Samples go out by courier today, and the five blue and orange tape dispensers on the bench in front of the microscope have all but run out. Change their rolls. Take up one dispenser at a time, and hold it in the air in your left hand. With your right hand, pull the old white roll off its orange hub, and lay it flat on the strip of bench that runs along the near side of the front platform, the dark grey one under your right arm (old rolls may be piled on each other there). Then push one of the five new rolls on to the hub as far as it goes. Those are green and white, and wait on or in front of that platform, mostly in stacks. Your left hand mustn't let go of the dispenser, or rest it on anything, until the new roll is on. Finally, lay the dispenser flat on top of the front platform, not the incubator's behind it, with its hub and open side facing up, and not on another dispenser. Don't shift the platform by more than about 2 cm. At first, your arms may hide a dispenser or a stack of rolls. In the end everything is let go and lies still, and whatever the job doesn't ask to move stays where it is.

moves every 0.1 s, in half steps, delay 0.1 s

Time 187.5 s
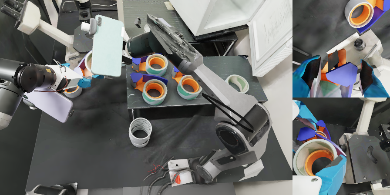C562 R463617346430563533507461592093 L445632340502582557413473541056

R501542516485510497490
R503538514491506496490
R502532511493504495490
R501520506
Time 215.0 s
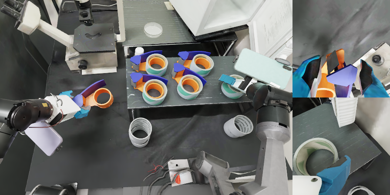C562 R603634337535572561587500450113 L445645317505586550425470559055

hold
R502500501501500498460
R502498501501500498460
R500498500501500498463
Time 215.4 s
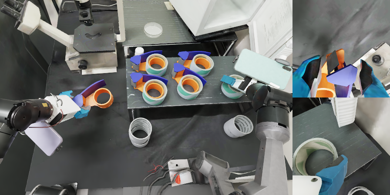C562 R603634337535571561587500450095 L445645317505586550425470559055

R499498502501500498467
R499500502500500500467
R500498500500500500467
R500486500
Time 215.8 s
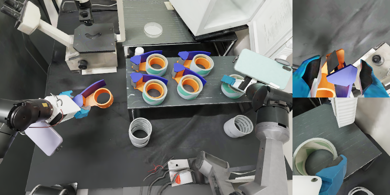C562 R603634337535571561587500450095 L445645317505586550425470559055

R500472500
R496440499
R493414500503498499490
R459404496507490500490
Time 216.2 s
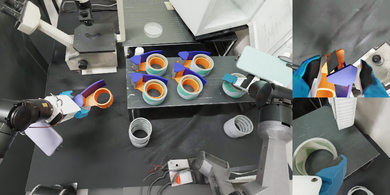C562 R603627337535571561587500450095 L445645317505586550425470559055

R425408492511482502490
R379426485512466504490
R351436480515456506490
R332454479512442504490
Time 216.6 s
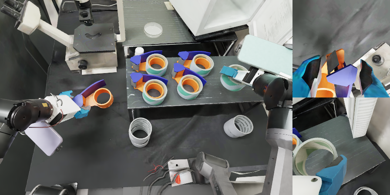C562 R587615335525567570593503464095 L445645317505586550425470559055

R325466479509434501490
R325476479506426495490
R326482477506420492490
R328486474505418489490
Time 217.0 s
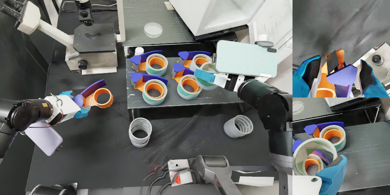C562 R559612333495565576600502504095 L445645317505586550425470559055

R328486471506416487490
R326484467509418487490
R327476466514418487490
R327480469516420487490
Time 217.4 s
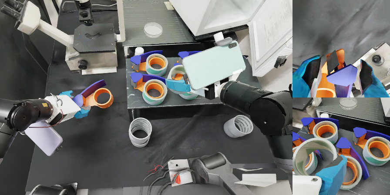C562 R530611326465564568586495550095 L445645317505586550425470559055

R329480470519422486490
R326486467521424488490
R324488466522426489490
R323494468528430488490
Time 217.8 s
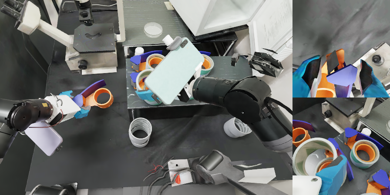C562 R503613321445565552556483581095 L445645317505586550425470559055

R323496468533432487490
R331502471540436488490
R342510476545438487490
R380526488540452491490
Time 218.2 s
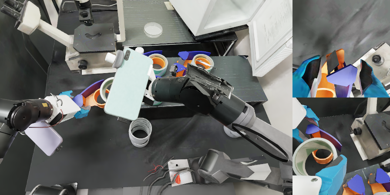C562 R475618314433563538519465592095 L445645317505586550425470559055

R412536498532466495490
R449534506520482499490
R473530511512492501490
R487512508506496502490
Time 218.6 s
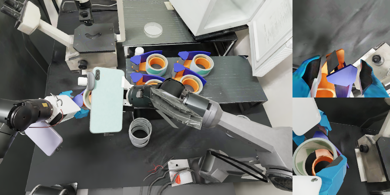C562 R465627314430562535503453588095 L445645317505586550425470559055

R491496506504498505490
R492486504504498505490
R494484505
R494484505
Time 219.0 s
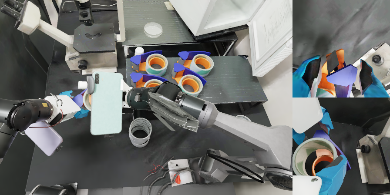C562 R464628314429562535503453588095 L445645317505586550425470559055

R495484507
R497486505
R498488503
R496490502
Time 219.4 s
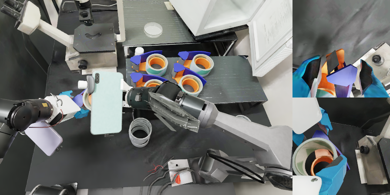C562 R464627314429561535503452588095 L445645317505586550425470559055

R499492502
R499494502
R500496500
R500496500
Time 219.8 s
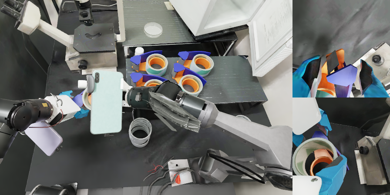C562 R464627315429560535503452588095 L445645317505586550425470559055

hold
R503504502498502499490
R507510505
R507516505498502496490
R504522505496502495490
R502530504496502495490
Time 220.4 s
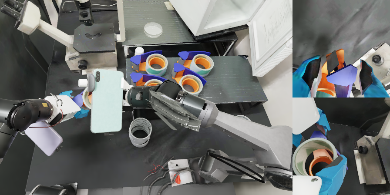C562 R464627315429560536504452588095 L445645317505586550425470559055

R502536504496502492490
R503534509496504492490
R507530515496504492490
R511522522496506495490
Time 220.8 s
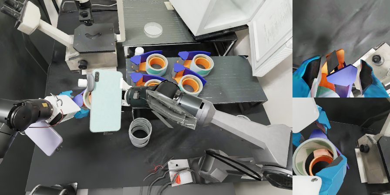C562 R464629316430562536504454589095 L445645317505586550425470559055

R515514527498508496490
R512512521497508498490
R507512515494508498490
R506514516485516504490
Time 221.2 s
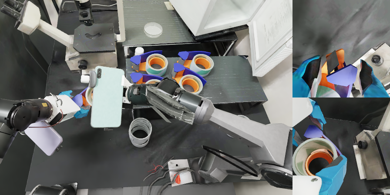C562 R465630319431562537508455589095 L445645317505586550424470558055

R506516519475524507490
R505520518468532512490
R504522515464536514490
R502526508470528508490
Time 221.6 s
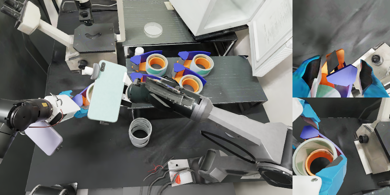C562 R466631321433564538524470592095 L445645317505586550424470558055

R498528503478520504490
R499534504483514500490
R499536504484512499490
R500540507485510497490
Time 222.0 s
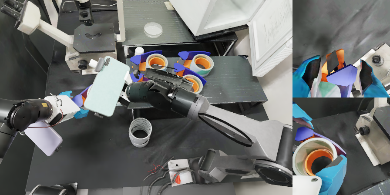C562 R465634321435566538533480592095 L445645317505587550425470559055

R502542508486510495490
R501536506489508495490
R501530503491506496490
R502518501495504497490
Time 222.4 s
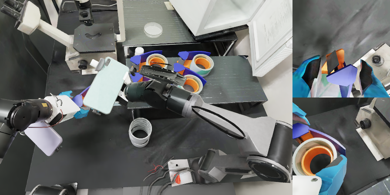C562 R465638322437568537537484592095 L445645317505587550425470559055

R503510499
R503510499
R503510499
R502512497
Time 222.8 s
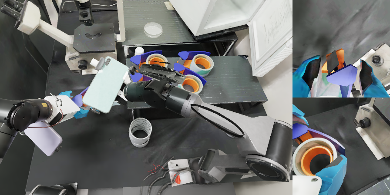C562 R465638323437568537538485591095 L445645317504587550425470558055

R502512497
R502512497
R502512497
R502512497
R502510497
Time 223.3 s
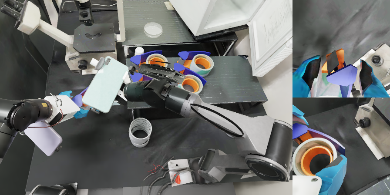C562 R465639323438569537538485591095 L445645317504587550425470558055

R502508497
R502506497
R501504498
hold
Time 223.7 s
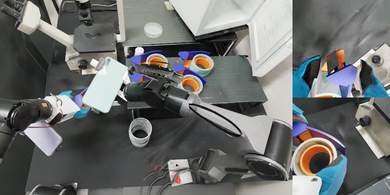C562 R465639323439570537538485591095 L445645317504587550425470558055

hold
R501502498500500500514
R502500497500500500509
R502486497498500499506
R502472494
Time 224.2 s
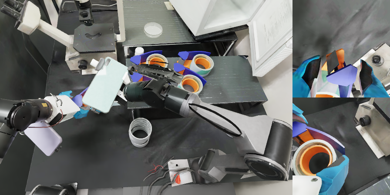C562 R465639323439570537538485591104 L445645317504587550425470559055

R502460489500498500500
R505460486
R505468479502486501500
R502478472506476502500
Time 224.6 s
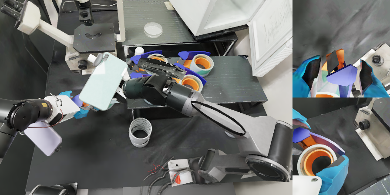C562 R465633321438569536537485592103 L445645317504587550425470559055

R498492457511456502460
R497502447514442505460
R499508446512444504460
R498508450511452502474
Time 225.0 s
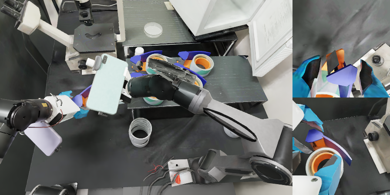C562 R464631315428565523512479597056 L445645317504587550425470559055

R501510467503472502488
R502518482498486499500
R505536493492496494500
R504550498490500490500
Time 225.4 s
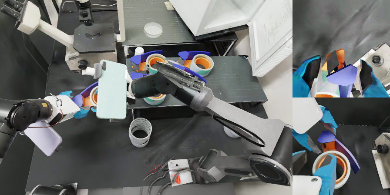C562 R463632312425564516500477597044 L445645317504587550425470559055

R504562501488500489500
R506566502486500488500
R507558500488500489500
R506546499490500490500
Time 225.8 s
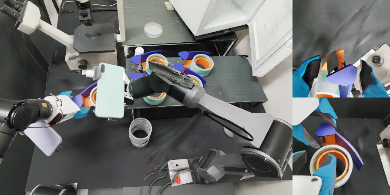C562 R463640314429569513500482598044 L445645317504587550425470559055

R506530495492500494500
R505518493495500497500
R506512495
R506510495
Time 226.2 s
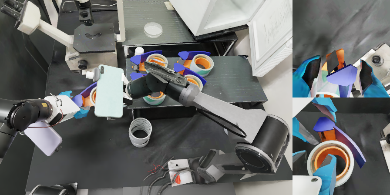C562 R463643314430570512500483599044 L445645317504587550425470559055

R506510495
R506510495
R505510493497500498460
R503508495497500498460
R502504497497500501472
R502504497500496500480
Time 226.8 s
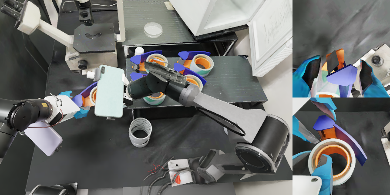C562 R464643313430571512502485599020 L445645317504587550424470558055

R502504497501496498481
R501504498501496498481
hold
hold
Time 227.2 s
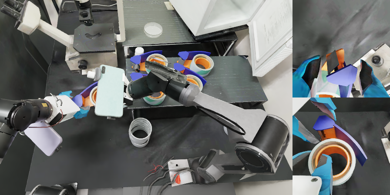C562 R464643313430570511502486599020 L445645317504587550425470558055

hold
hold
hold
L500500500500500500528
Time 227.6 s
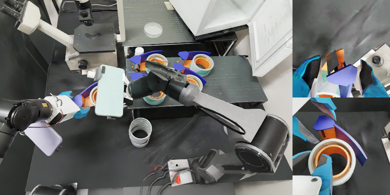C562 R464643313430570511501486599019 L445645317504587550424470558055

L500500500500500500528
L500500500500500500521
R494488505499506504490
R493480507498508506490 L501504496
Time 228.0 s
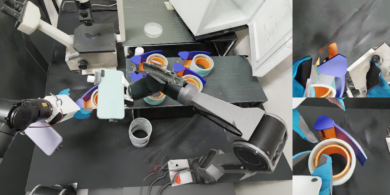C562 R465646312432573508496485599019 L445645318504586550424470558081

R493482507498508506490 L501502496
R493484507501506506490 L501502496
R493484507501504506490 L499502497
R495486507 L499502497
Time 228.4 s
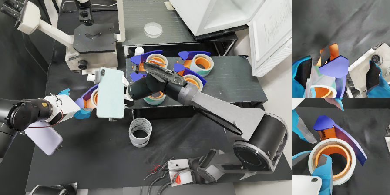C562 R465645313431572510498485599019 L445645318504586550424470558081

R498492503 L494504488
R498494499 L488508479
L474510463497502501500
L465514449
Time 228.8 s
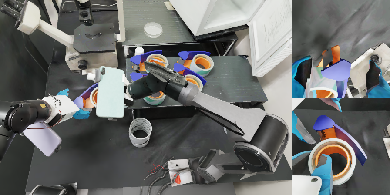C562 R464644313431571510499485599019 L443644316504586551424469557081

R504488505507498500490 L471514451
R509476511514496500490 L481514460
R525446520536488498490 L492512473
R541422526552480495490 L500510483
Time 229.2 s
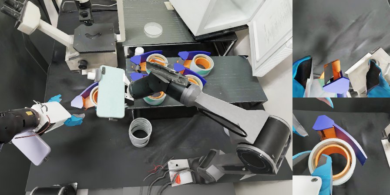C562 R466641313430570513498480598019 L438645311504586551425469558081

R567396529567478490490 L502510487
R587380526572478487490 L502510489
R616394529555496487490 L502510489
R636410535538514490490 L502512489
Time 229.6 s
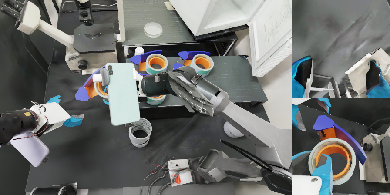C562 R477622318430564530487447584019 L438645310505586551425469558081

R652438544514540497490 L504510491
R660458547497558505490 L502506494
R664480547484574513490
R667492547479580517490
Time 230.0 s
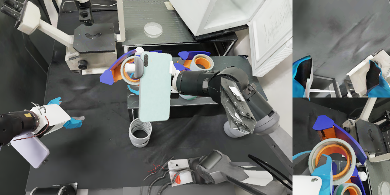C562 R502610324439561551513445582019 L439646309505587550425471559081

R668498545478586521490
R668498545479588524490
R667500542481590528490
R667502540481592531490
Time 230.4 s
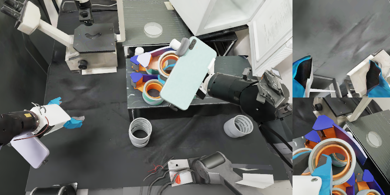C562 R529608331460560569560460569018 L439646309505587550425471559081

R668504535485594533490
R666504534487594537490
R668508531488594538490
R669512529489592536490
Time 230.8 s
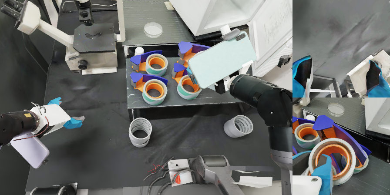C562 R556608337488560579594481529018 L439646309505587550425471559081

R665528529489586534490
R663540532486580531490
R638560532485562521490
R615574531485548514490
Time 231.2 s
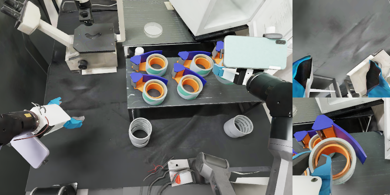C562 R580613340511565575599500485017 L439646309505587550425471559081

R575590525488528506490
R546594515493514503490
R528586509496506499490
R519572508
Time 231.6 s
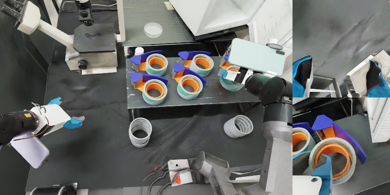C562 R588628342517570569596504473017 L439646309505587550425471559081

R512548508
R512532508
R510516507
R510508507
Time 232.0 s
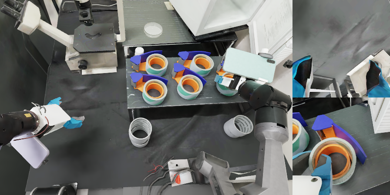C562 R588634343517570569596504473017 L439646309505587550425471559081

R508506506
R508506503
R508506503
R508506503
R508506503499500497527
